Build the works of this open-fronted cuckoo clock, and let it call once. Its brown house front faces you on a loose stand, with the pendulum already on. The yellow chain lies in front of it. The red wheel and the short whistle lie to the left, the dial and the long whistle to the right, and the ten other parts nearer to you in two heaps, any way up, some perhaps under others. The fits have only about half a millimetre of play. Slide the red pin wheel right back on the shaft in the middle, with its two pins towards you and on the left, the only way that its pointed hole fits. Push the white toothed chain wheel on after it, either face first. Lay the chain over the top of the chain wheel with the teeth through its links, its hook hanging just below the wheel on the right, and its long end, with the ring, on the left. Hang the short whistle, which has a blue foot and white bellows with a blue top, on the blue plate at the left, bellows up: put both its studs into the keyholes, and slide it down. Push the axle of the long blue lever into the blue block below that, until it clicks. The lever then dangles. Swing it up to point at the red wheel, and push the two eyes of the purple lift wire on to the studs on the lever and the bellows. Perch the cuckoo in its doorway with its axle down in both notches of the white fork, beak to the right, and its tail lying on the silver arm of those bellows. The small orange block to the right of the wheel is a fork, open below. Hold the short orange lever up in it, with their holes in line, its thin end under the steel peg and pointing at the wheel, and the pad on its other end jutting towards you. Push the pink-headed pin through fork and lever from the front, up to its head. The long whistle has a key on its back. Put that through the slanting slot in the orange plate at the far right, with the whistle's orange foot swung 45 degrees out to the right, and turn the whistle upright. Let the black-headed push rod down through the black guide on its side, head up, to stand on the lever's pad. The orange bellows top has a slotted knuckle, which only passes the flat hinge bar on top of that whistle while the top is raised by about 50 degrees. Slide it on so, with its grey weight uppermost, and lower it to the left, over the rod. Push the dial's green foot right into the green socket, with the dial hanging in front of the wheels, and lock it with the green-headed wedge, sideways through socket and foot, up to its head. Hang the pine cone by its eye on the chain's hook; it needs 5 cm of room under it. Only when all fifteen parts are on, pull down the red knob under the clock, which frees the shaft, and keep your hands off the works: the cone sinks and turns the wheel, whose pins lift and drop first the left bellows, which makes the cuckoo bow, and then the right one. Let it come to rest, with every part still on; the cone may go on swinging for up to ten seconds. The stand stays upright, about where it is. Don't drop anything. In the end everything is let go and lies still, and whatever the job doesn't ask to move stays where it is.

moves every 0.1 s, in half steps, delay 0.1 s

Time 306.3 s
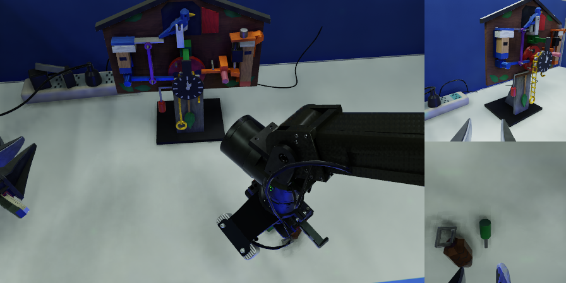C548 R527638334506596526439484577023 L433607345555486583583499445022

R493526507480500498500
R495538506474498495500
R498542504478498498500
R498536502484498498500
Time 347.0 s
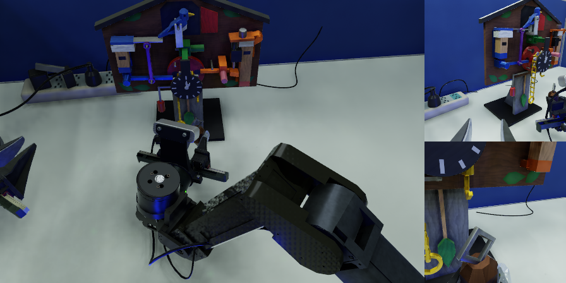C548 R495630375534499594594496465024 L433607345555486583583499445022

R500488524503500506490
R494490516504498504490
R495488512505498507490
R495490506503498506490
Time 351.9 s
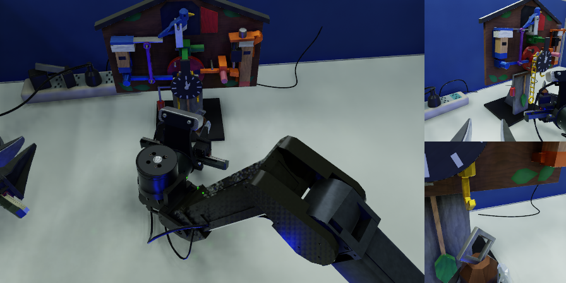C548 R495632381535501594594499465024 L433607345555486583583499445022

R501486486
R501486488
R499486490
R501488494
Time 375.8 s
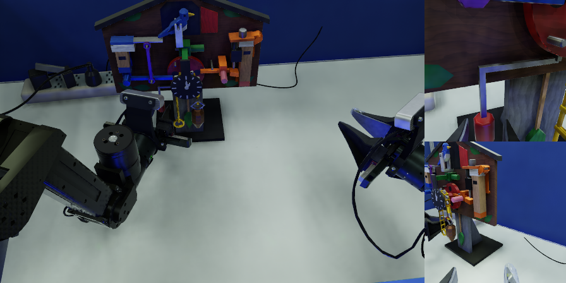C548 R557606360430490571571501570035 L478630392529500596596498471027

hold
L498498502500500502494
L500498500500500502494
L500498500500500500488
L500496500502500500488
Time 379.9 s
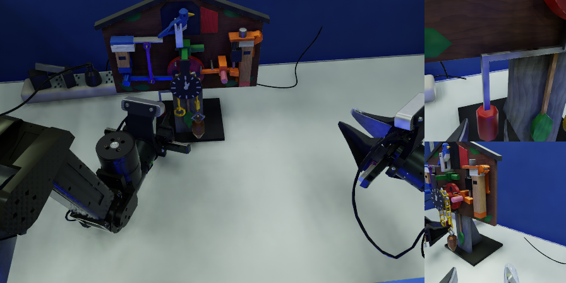C548 R557606360430490571571501570035 L477634393528501596596499472027

L502488498
L502490498
L502488498
L502490498
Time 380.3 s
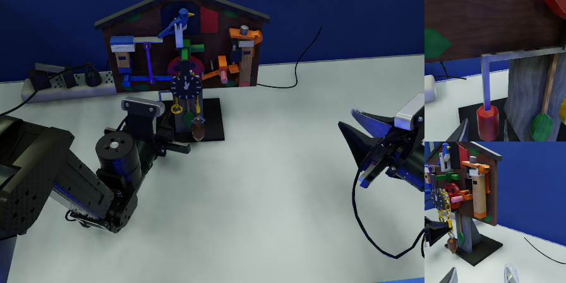C548 R557606360430490571571501570035 L477634393528500596596499472027

L502492498
L502496498
L500498500
hold
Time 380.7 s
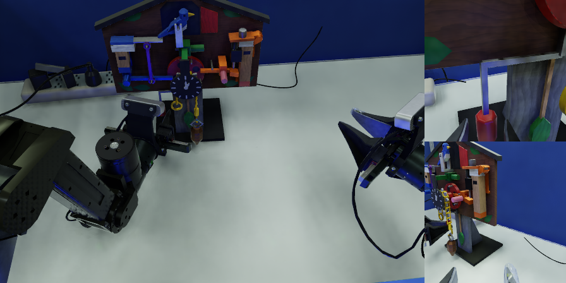C548 R557606360430490571571501570035 L477633393529499596596499471027

L499500494
L497500490
L492500475
L490494463
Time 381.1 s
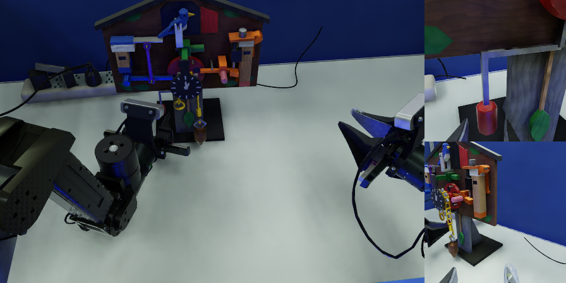C548 R557606360430490571571501570035 L477635390529500596596499471027

L481490448
L474486437
L482486458
L473478465504504498500
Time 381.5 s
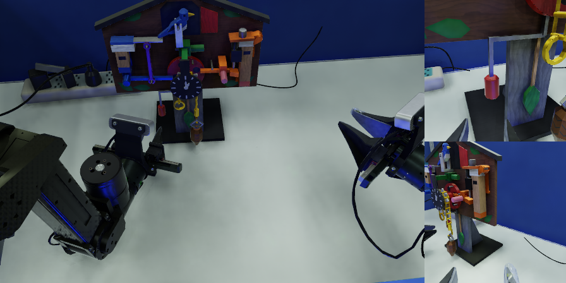C548 R557606360430490571571501570035 L473634380529499596596499471027

L460474458504508498500
L458470458506508499500
L456466461506508499500
L454466459504510496500
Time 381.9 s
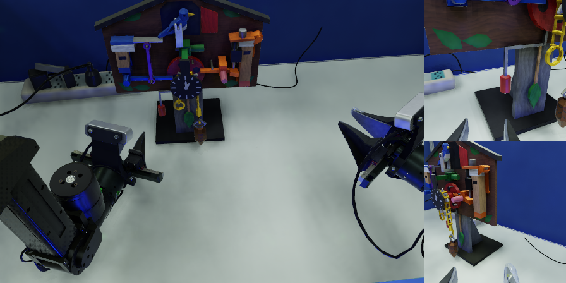C548 R557606360430490571571501570035 L466629372533498594594500467027

L452462457506512497500
L465474470504510498500
L467472471504510498500
L459470464504512498500
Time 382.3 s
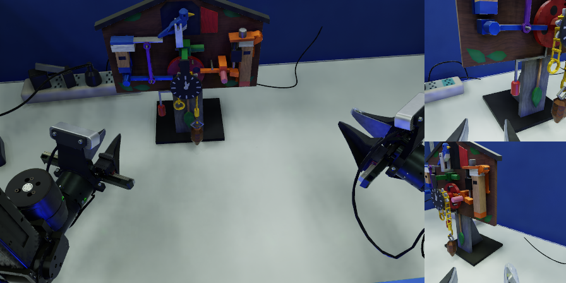C548 R557606360430490571571501570035 L457623365539494592592499461027

L448464459504512496500
L463474468502510496500
L467476469502510498500
L460474462502512498500
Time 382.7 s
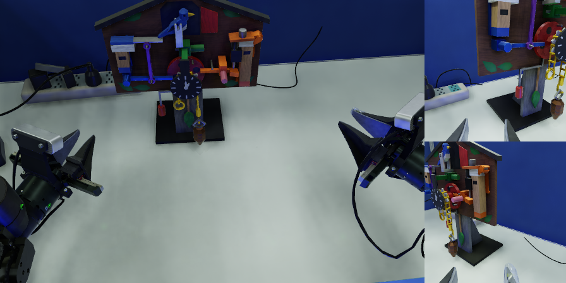C548 R557606360430490571571501570035 L449617358544491589589499455027

L450470459504512498500
L465478468502510498500
L473482473502510498500
L474484475500508498500
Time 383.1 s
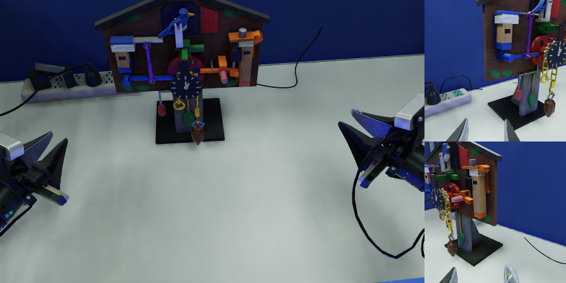C548 R557606360430490571571501570035 L440612352549488586587500450027

L474486475500506498500
L480488480
L484492484500504498500
L487494489
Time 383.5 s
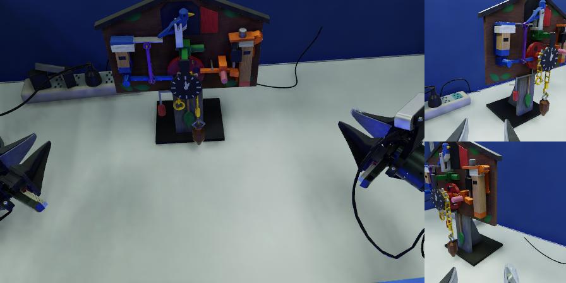C548 R557606360430490571571501570035 L436608348552486584585500447027

L489496491498504498500
L489498491
L489496491
L489496491500502500500
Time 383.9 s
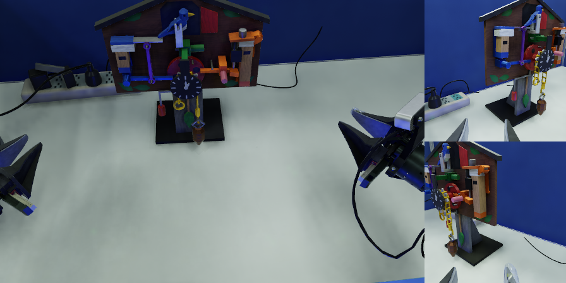C548 R557606360430490571571501570035 L434607346554486583584500446027

L491498493
L494500495
L496502500
hold
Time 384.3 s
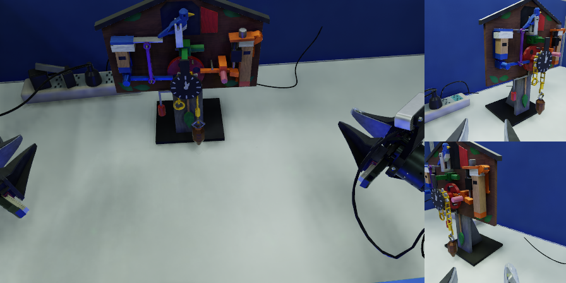C548 R557606360430490571571501570035 L433607345555485582583500445027

hold
hold
hold
hold
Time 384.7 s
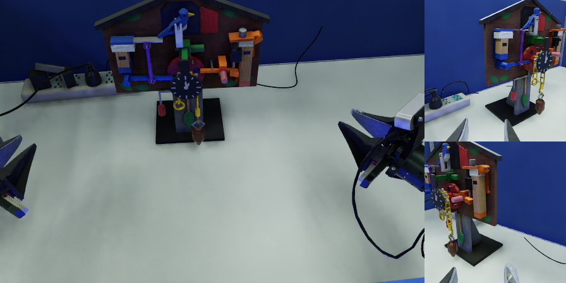C548 R557606360430490571571501570035 L433607345555485582583500445027

hold
hold
hold
hold
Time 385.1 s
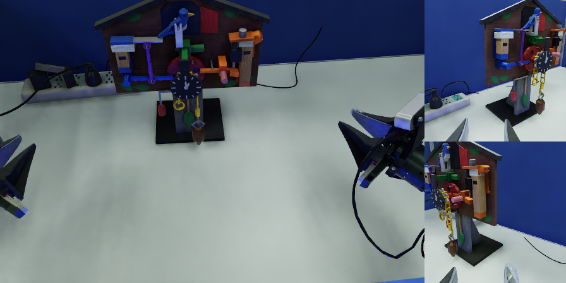C548 R557606360430490571571501570035 L433607345555485582583500445027

hold
hold
hold
hold
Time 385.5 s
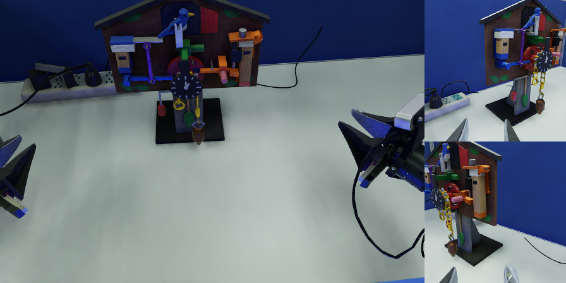C548 R557606360430490571571501570035 L433607345555486583583500445027

hold
hold
hold
hold
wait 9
done
